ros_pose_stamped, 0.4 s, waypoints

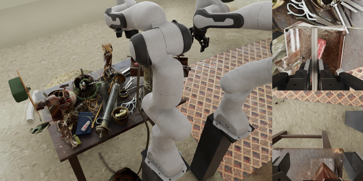R 338 -228 310, 1 -2 -100, -100 -2 -1, 85. L 460 103 309, -29 -6 -95, 83 -51 -22, 9. Camera -470 640 1150, 59 -34 -73, -50 -86 -1
right_pose: {position: {x: 0.3378, y: -0.2278, z: 0.3097}, orientation: {x: 0.715, y: -0.699, z: 0.011, w: 0.006}}
right_gripper: {position: 0.0849}
left_pose: {position: {x: 0.4597, y: 0.1031, z: 0.3090}, orientation: {x: -0.856, y: -0.494, z: 0.142, w: 0.049}}
left_gripper: {position: 0.0087}

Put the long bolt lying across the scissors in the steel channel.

left_pose: {position: {x: 0.4613, y: 0.0950, z: 0.2958}, orientation: {x: -0.853, y: -0.499, z: 0.144, w: 0.052}}
left_gripper: {position: 0.0001}
